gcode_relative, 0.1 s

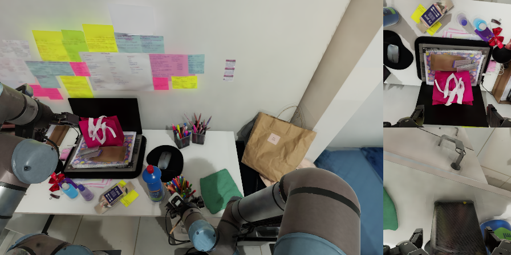R 254 55 58, 66 21 -72, -31 95 0, 87. L 377 453 434, 50 1 -87, -4 100 -1, 88. Camera -97 45 947, 66 -4 -75, -4 -100 2

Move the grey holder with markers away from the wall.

T1 G91 G1 X-12.6 Y-7.8 Z5.7 A-0.6 B1.3 C-0.1 S87.6
